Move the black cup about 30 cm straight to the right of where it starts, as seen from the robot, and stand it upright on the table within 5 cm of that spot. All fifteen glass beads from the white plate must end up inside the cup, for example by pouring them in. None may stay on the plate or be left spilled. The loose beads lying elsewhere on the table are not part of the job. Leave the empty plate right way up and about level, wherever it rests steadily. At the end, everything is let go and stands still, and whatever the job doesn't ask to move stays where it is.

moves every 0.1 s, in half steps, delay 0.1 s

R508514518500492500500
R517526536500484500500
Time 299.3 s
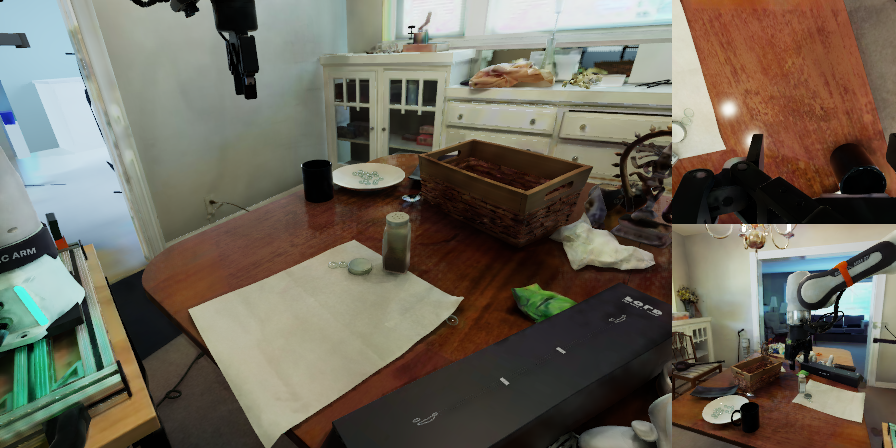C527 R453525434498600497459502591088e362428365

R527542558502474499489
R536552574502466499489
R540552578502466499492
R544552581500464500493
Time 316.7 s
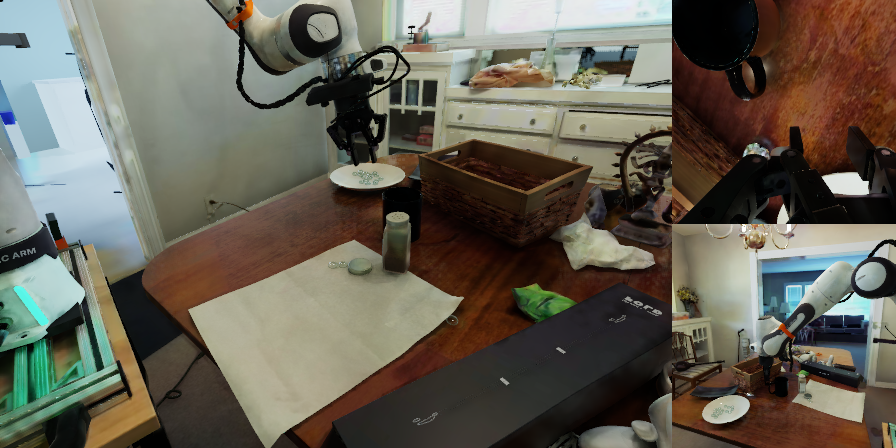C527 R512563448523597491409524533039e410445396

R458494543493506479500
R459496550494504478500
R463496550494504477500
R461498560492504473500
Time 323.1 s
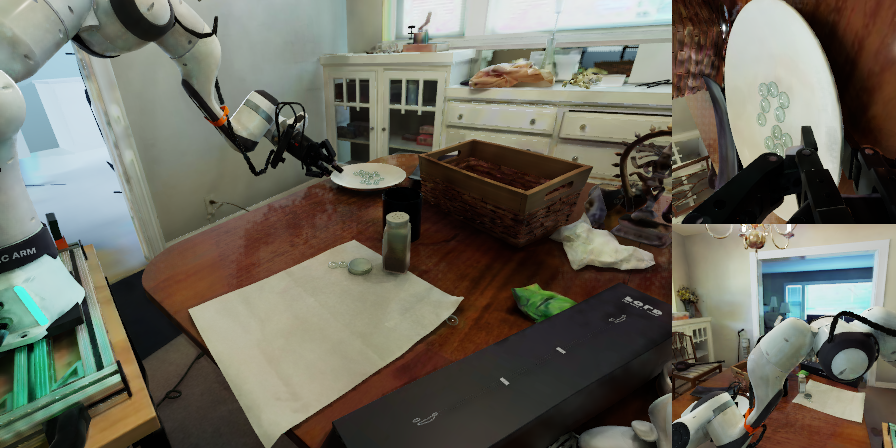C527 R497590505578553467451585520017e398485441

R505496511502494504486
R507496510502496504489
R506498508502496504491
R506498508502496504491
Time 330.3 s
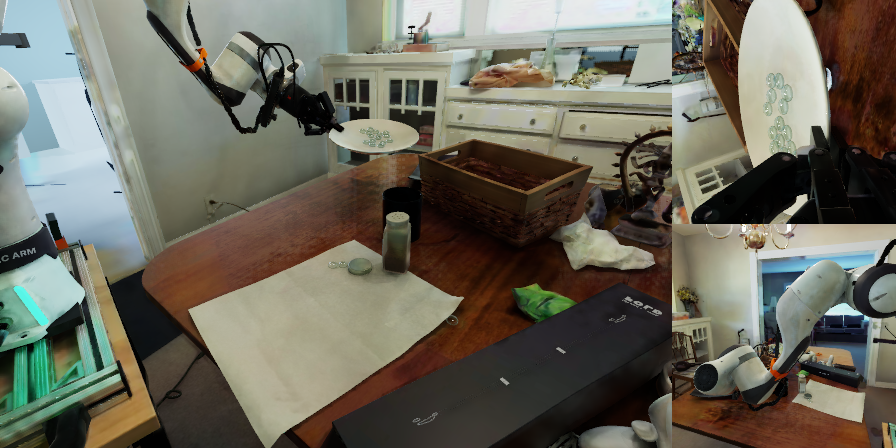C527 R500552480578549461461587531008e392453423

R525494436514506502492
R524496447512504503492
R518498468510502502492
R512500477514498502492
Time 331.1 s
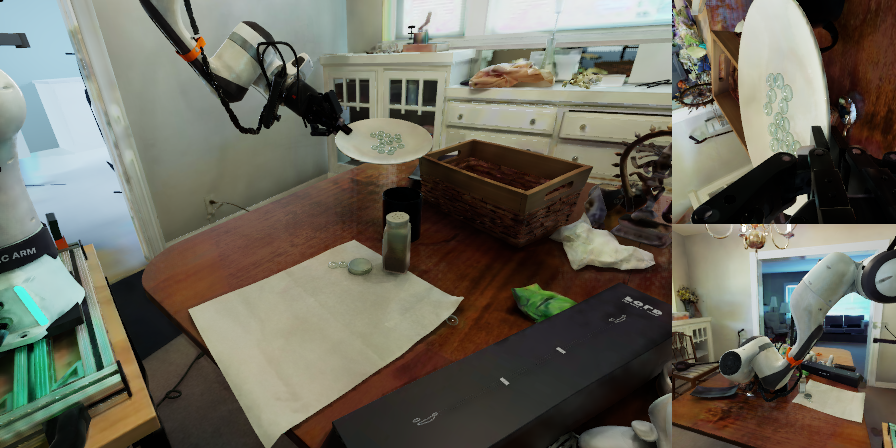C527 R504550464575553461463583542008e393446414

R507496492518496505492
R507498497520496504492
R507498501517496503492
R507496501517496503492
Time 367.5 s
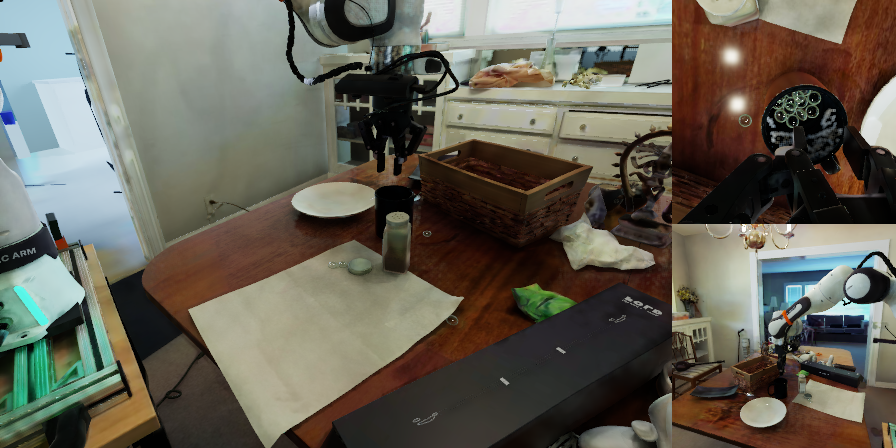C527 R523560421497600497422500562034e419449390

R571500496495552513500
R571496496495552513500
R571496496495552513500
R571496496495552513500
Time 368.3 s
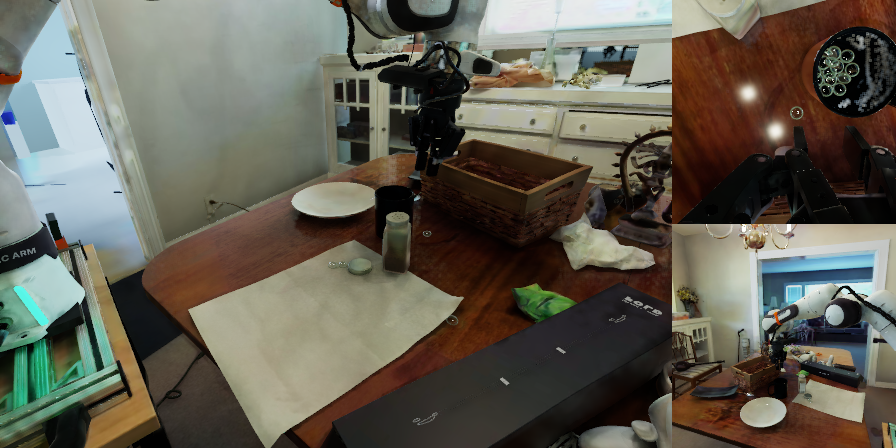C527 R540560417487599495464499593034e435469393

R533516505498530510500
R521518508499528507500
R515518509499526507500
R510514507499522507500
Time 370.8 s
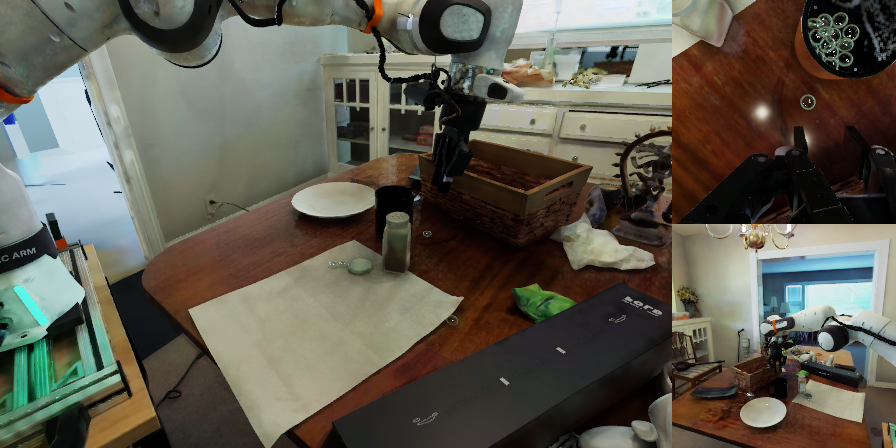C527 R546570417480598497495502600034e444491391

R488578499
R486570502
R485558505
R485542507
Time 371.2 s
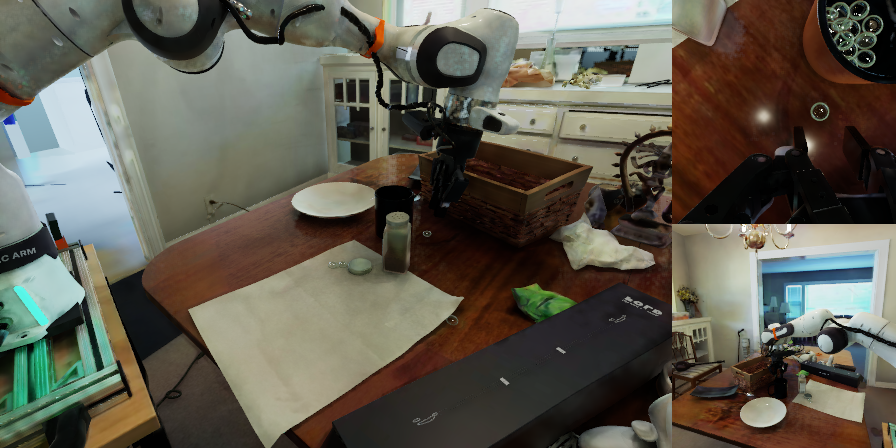C527 R545582416479598497497502600034e444493392

R485536507
R485530507504496500500
R487526506504496500500
R485522507503496503500
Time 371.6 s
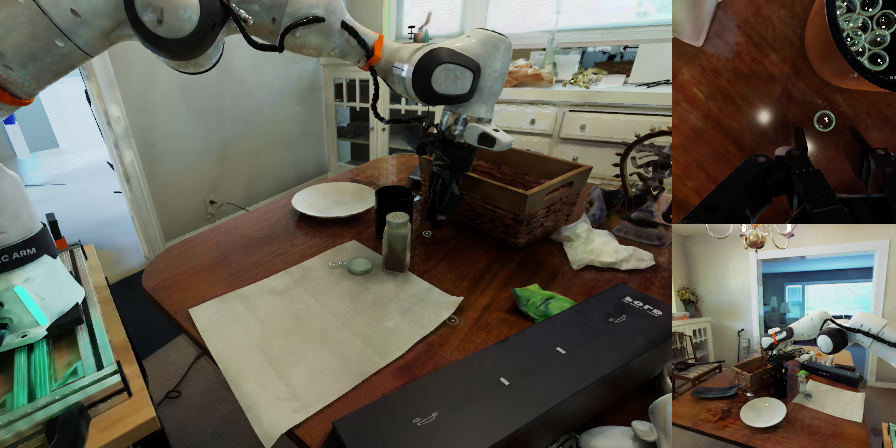C527 R544589416480598497497502600034e444493392

R485516507503494503500
R490512507505494502500
R492514506504494500500
R491516504505496502500
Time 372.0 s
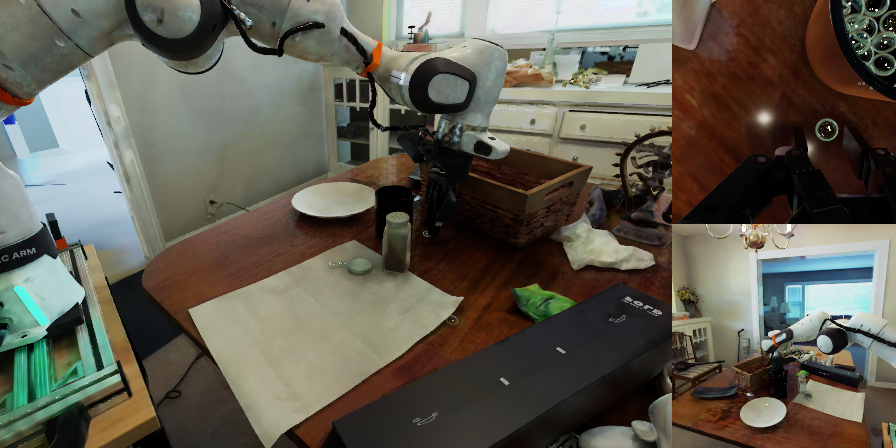C527 R543592416479598497497503600034e444493393

R489516505505496502500
R492510506505494502500
R494504507505494502500
R494500507504494500500
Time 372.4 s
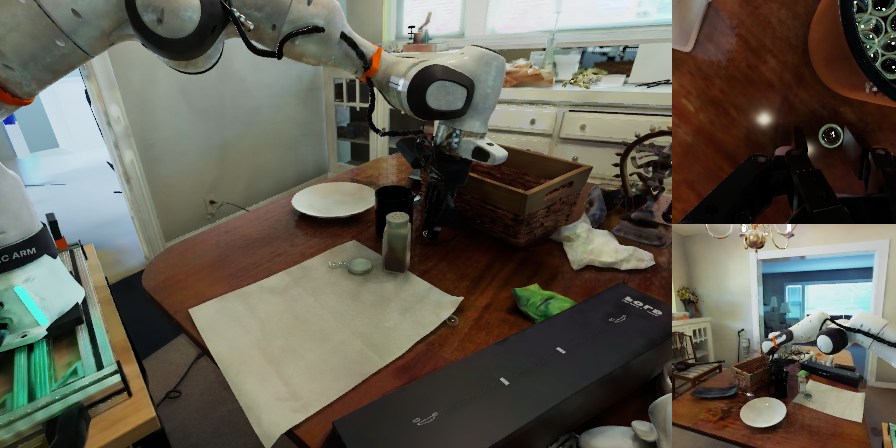C527 R543594415479598497497503600034e444493393

R495498509504494500500
R494498507505494502500
R494496505503494503500
R494496505503496503500
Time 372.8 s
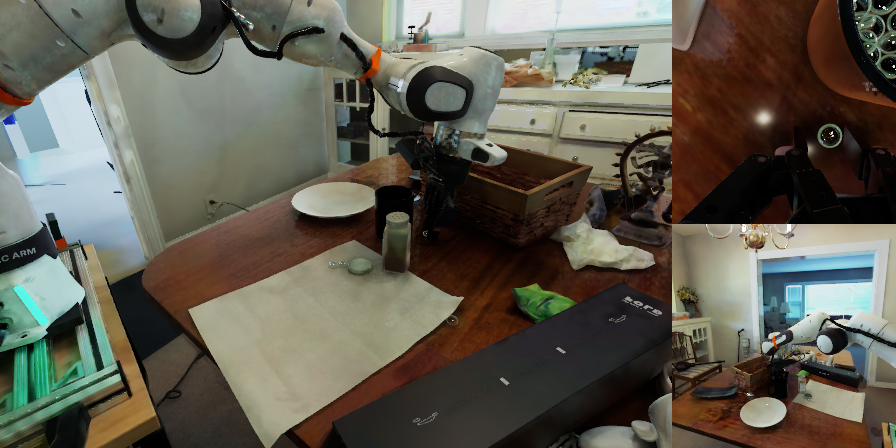C527 R543595416480598497497502600034e444493393

R494496505503496503500
R494496505503496503500
R494496505503496503500
R494496505503496503500
R493496503503494503500
R494496501
R495496498
R495496498
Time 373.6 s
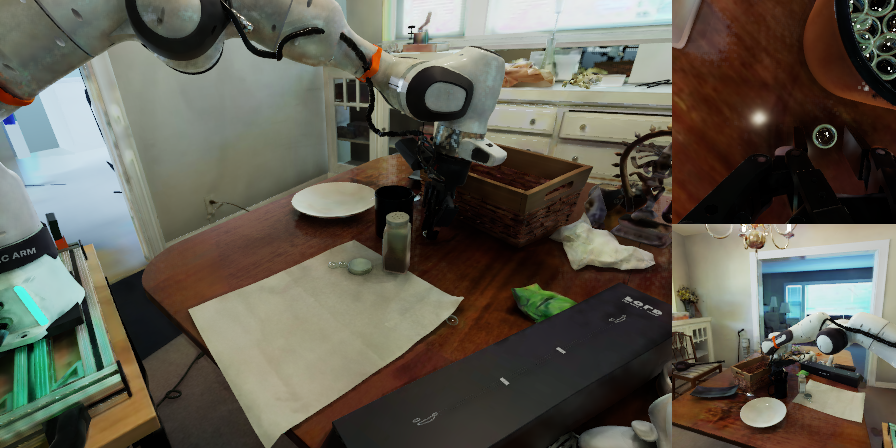C527 R543595417480598498496501600034e444493393

R495496498
R495496498
R495496498
R495496498
R495498498
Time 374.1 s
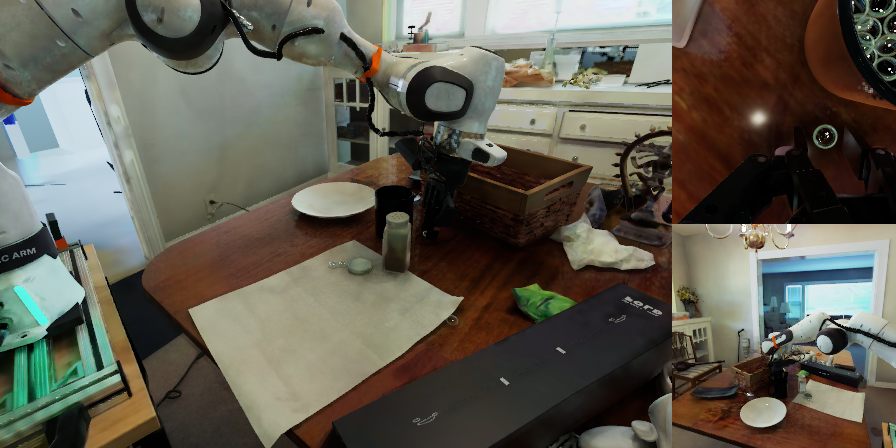C527 R543594417479598498495501600034e444493393

R497498499
hold
hold
hold
R500498500500500500466
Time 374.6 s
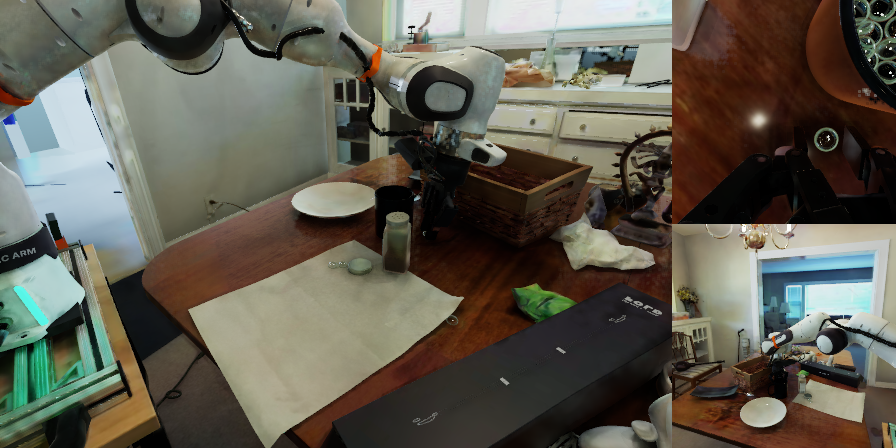C527 R542594416479598498495501600034e444493393

R500498500500500500466
R500498500500500500470
R500498500500500500480
R500498500500500500483
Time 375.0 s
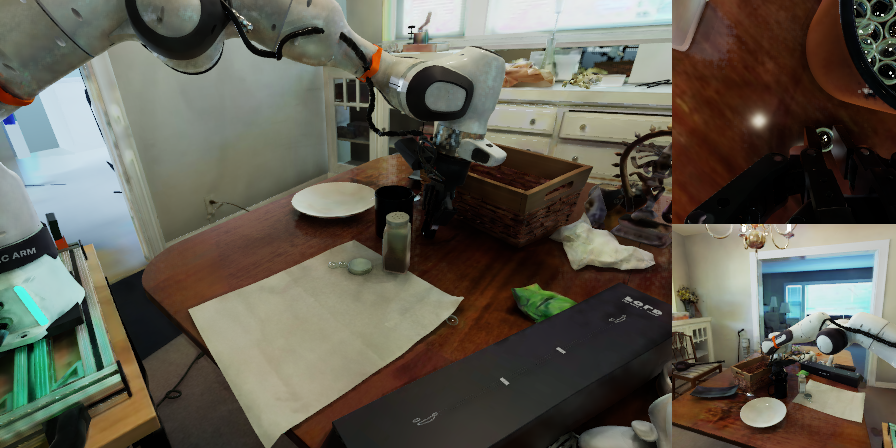C527 R542594416479598498495501600017e444493393

R500498500500500500483
R500498500500500500483
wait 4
R504476500
R509456500
R514432502
R519416502
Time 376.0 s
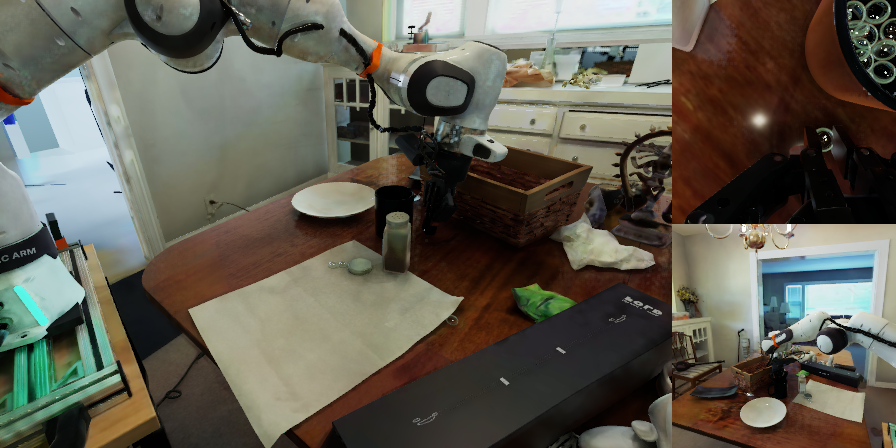C527 R542591416478598498494501600017e444492393

R518396501501502493490
R517384499500502487490e475418498
R489382501500504480490
R460384505501502478490
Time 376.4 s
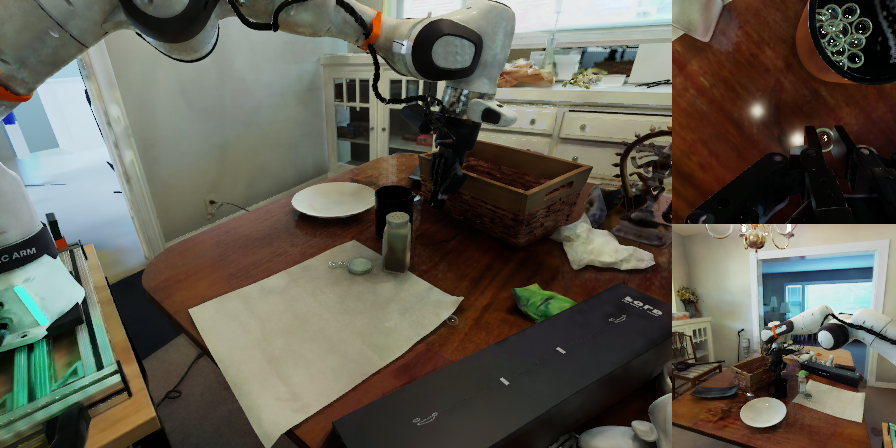C527 R546576417482598499494500600017e442486393

R430422510499502478490
R410458510499502483490
R404490507496502486490
R412508501495502489490
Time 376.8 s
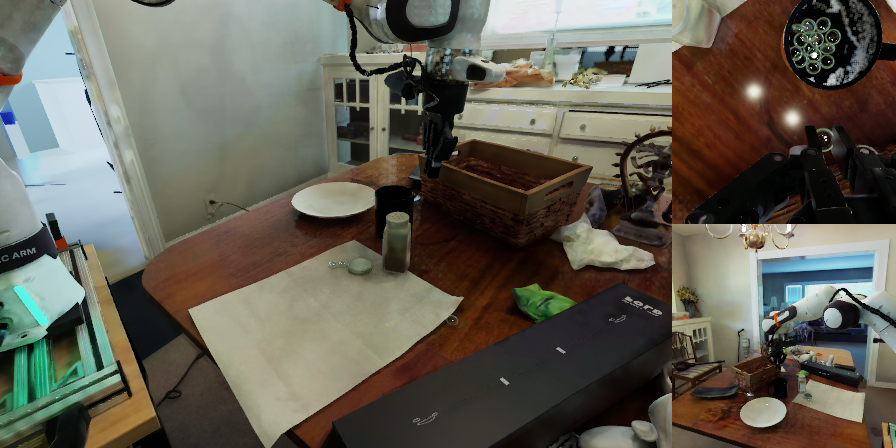C527 R541562421492600501494498600017e433467394

R430512497495502489490
R446508496496504491490
R459504497498504490490
R468500497498504490490
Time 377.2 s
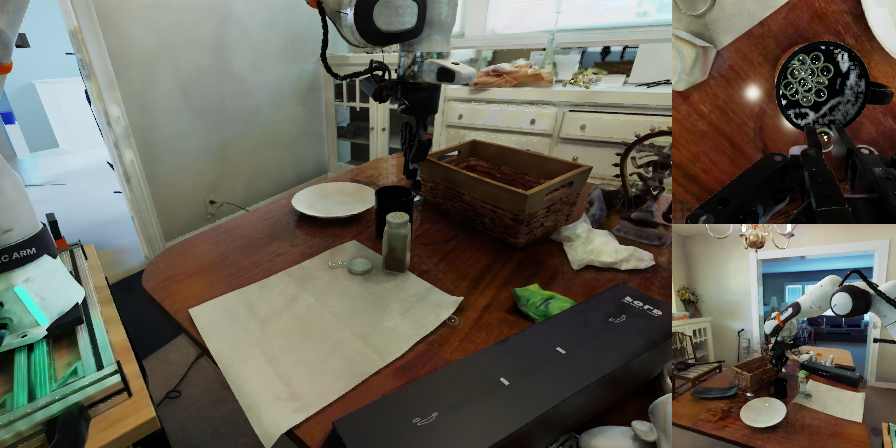C527 R531563421494600501493499600017e425457395

R475500498495504489490
R478500499495504489490
R479500503495504489490
R481502502495504489490
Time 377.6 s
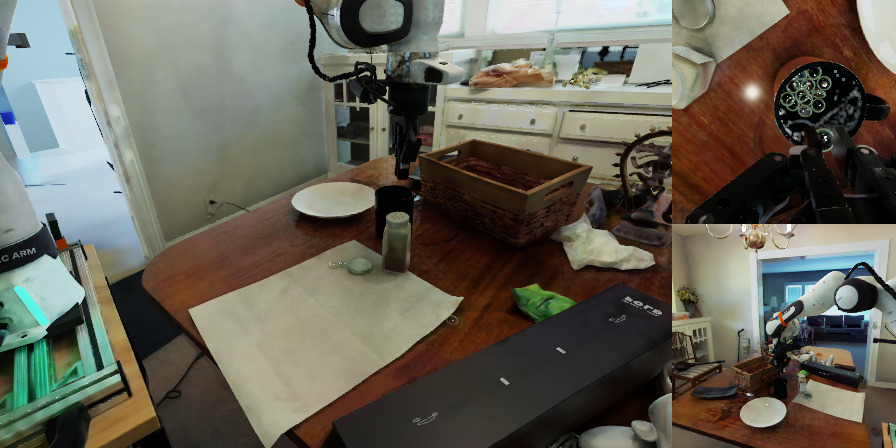C527 R528563422495600501494499600017e422453394

R487500501496504491490
R493500499496504491490
R499500498497504493490
R504500498497502493490
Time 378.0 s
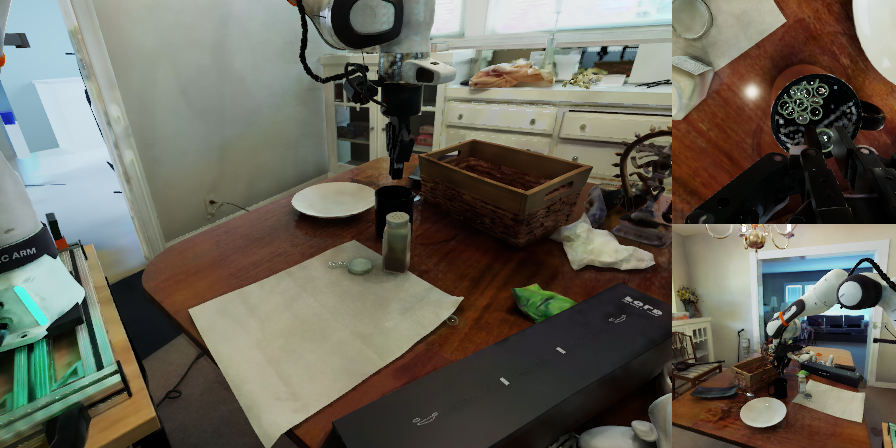C527 R525563422496600501494499600017e419451394

R504502500497502493490
R504502500497502493490
R504502500497502493490
R504502500497502493490
R506502499497502493490
R507502501496502491490
R503500501495502494490
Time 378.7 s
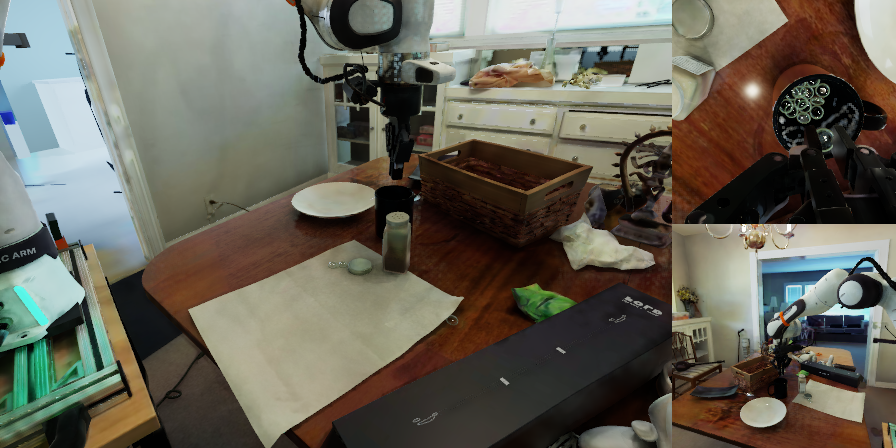C527 R525563422497600501494499600017e419451394

R502500504496502495490
R502500504498502495490
hold
hold
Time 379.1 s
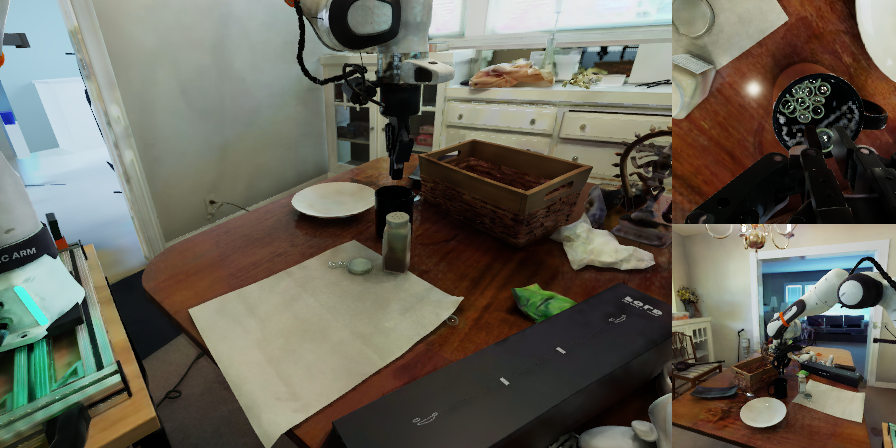C527 R525563422498600501494499600017e419451394

hold
hold
hold
hold
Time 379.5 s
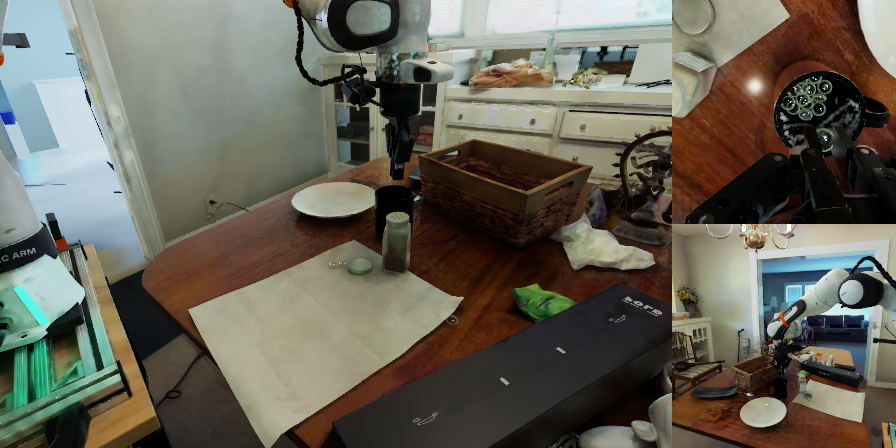C527 R526563421499600500494500600017e419450394

hold
hold
hold
hold
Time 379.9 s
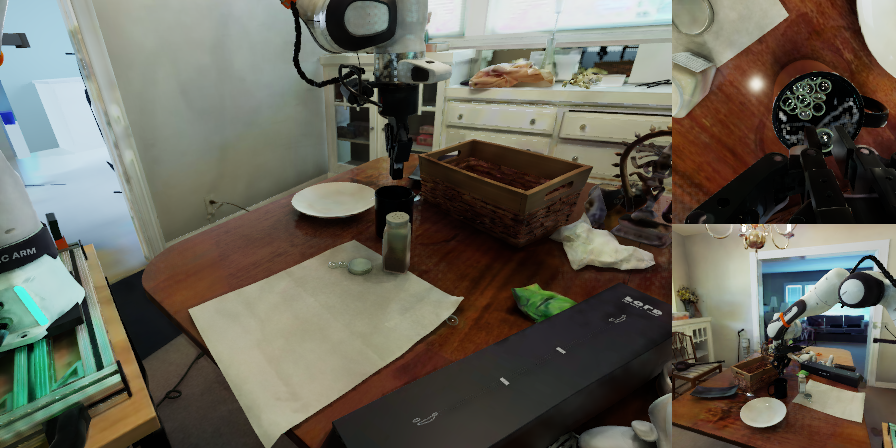C527 R525563422500600499495501600017e418450394

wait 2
R500520500
R497540499
R498554501
R500562500
R504550500
R507546501
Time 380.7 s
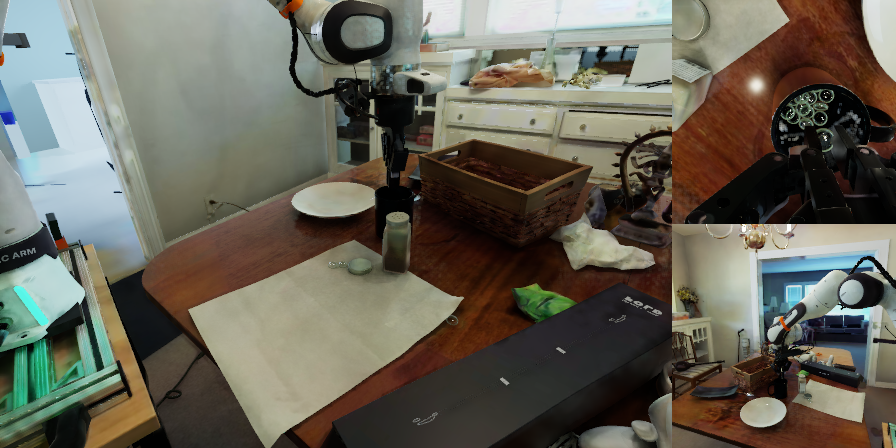C527 R524568422500600499494501600017e419451394

R510540502
R510536502
R510530502
R510528502
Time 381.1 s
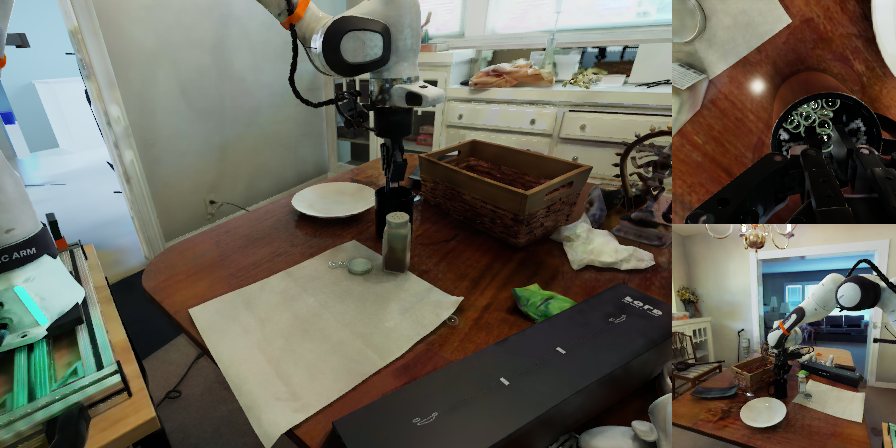C527 R524573422500600498494502600017e420452395

R511528504
R511530504
R511532504
R511532504
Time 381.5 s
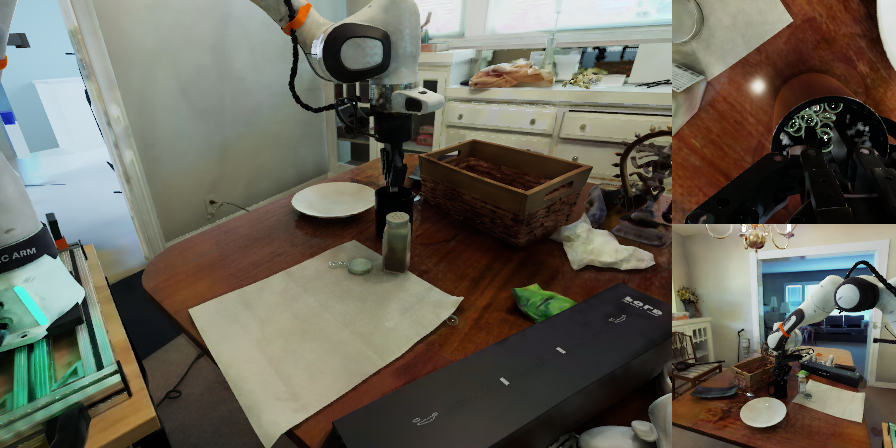C527 R524575422501600498494502600017e421453396

R511526504
R511520504
R511514504
R511512504
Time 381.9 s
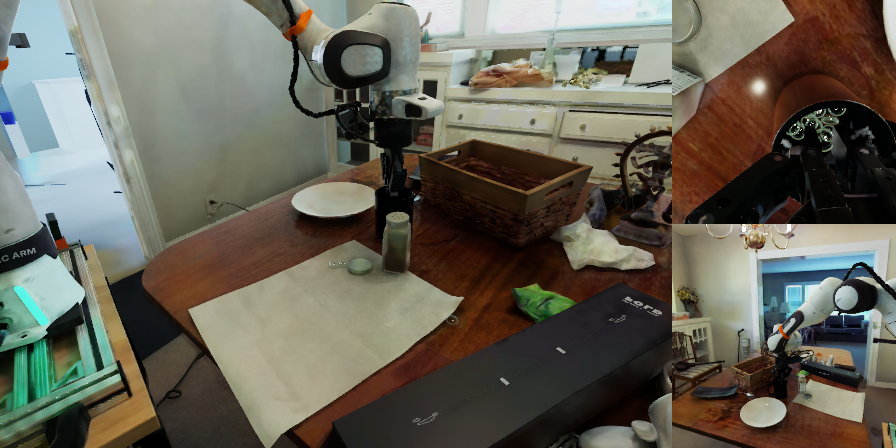C527 R524577421501600498494502600017e422454396

R511510504
R511508504
R509504505
R506500504
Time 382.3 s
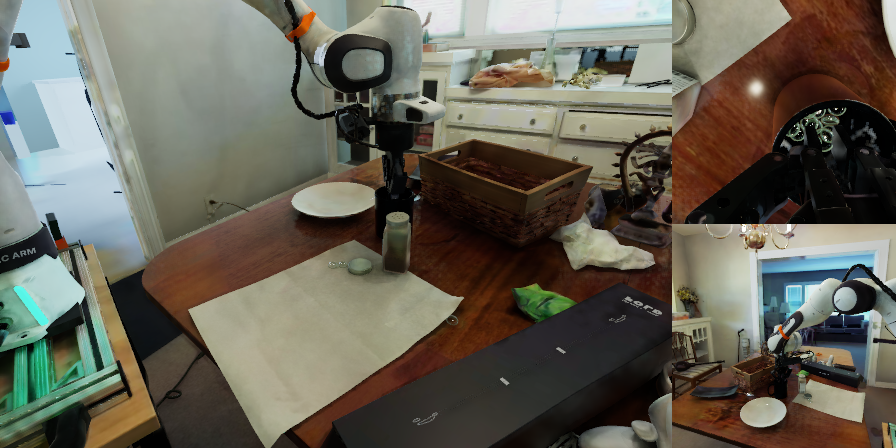C527 R524579422500600499496501600017e423455396

R503498503
hold
hold
hold
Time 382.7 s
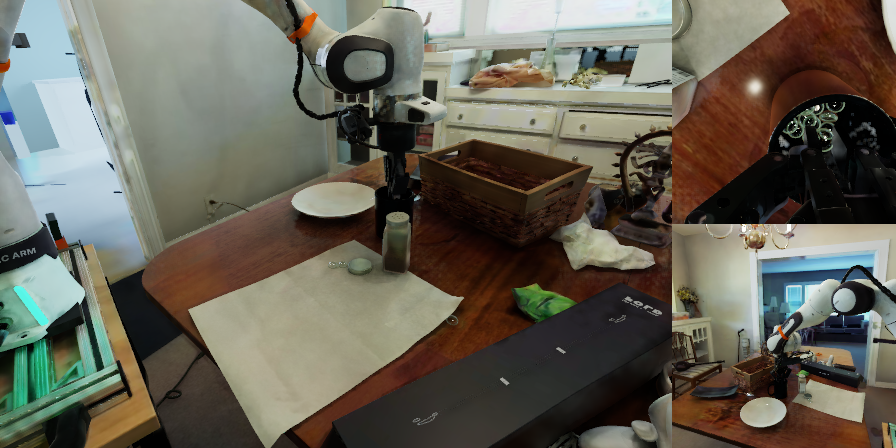C527 R525579422500600500496500600017e423456396

R498498501499498503514
R497498499499498503509
R497500499499500503509
R497500499
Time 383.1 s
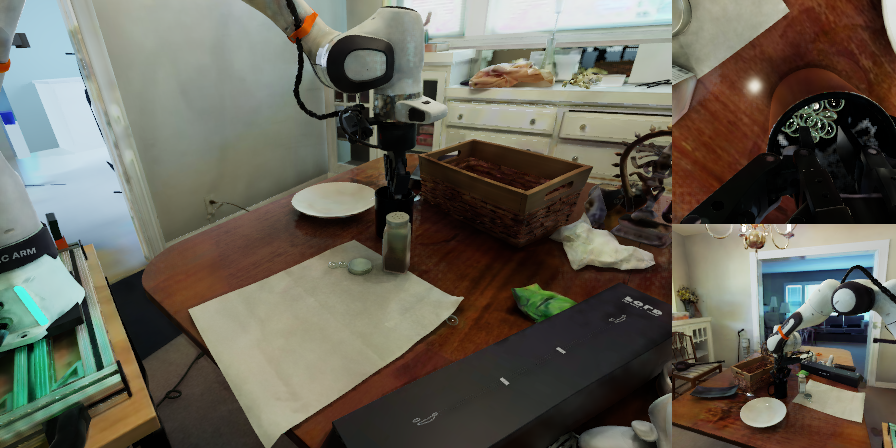C527 R525579422501600500495500600025e423456396

R495498498
R495498498
R495498498
R495498498
